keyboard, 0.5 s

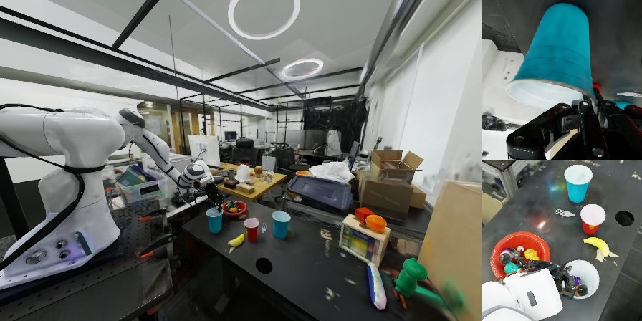R -124 450 717, 48 70 -53, 63 15 76, 8. Camera 559, 0 21 98, 100 1 0

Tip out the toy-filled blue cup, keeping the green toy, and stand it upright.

> a9 r22 s13 q1 j1 x8
